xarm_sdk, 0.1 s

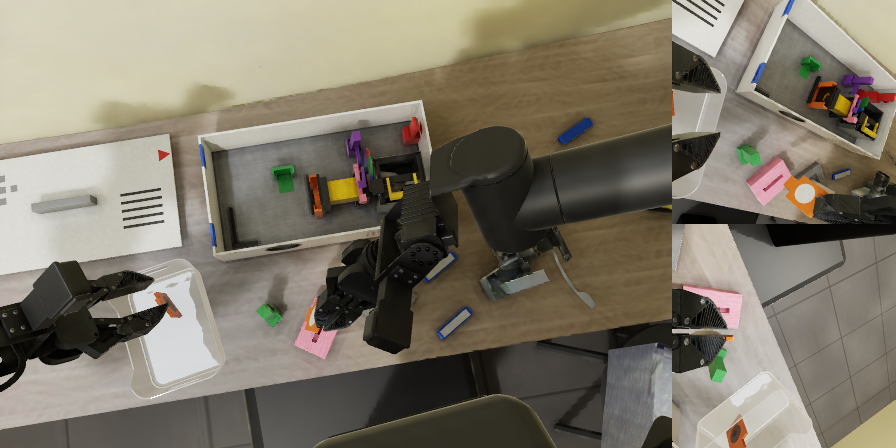R 211 51 161, -35 51 -79, 48 82 32, 6. L 273 275 200, 18 -57 -80, -91 -40 8, 37. Camera 202 34 990, 16 -3 -99, -16 -99 0
right.set_servo_cartesian([211.1, 50.9, 160.7, 157.9, -32.1, 162.0])
right.set_gripper_position(46)
left.set_servo_cartesian([272.9, 274.6, 200.4, 174.7, -36.3, -63.0])
left.set_gripper_position(295)

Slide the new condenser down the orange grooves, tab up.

right.set_servo_cartesian([217.7, 41.3, 165.0, 147.1, -31.8, 168.3])
right.set_gripper_position(0)
left.set_servo_cartesian([275.1, 259.0, 198.1, 169.8, -44.5, -62.9])
left.set_gripper_position(301)
